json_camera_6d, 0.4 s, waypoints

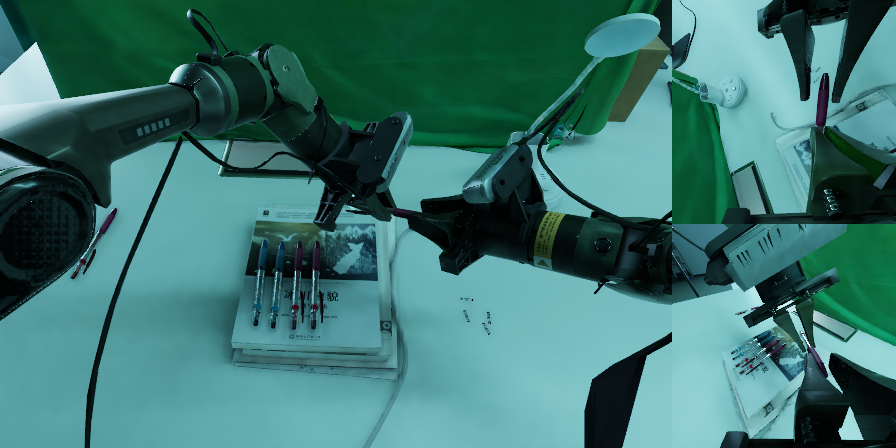R 108 -11 504, -72 -19 66, 64 -53 55, 25. L 61 -21 534, 60 52 61, -45 85 -28, 8. Camera 518, 4 -68 -73
{"right": {"position": [0.108, -0.011, 0.504], "rotation": [-0.253, -0.825, -0.506, 0.642, -0.534, 0.550], "gripper": 0.025}, "left": {"position": [0.061, -0.021, 0.534], "rotation": [0.662, 0.107, -0.742, -0.450, 0.848, -0.279], "gripper": 0.008}}

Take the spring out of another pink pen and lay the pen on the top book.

{"right": {"position": [0.101, -0.010, 0.511], "rotation": [-0.250, -0.824, -0.509, 0.642, -0.534, 0.550], "gripper": 0.024}, "left": {"position": [0.060, -0.021, 0.534], "rotation": [0.670, 0.105, -0.735, -0.442, 0.852, -0.281], "gripper": 0.000}}
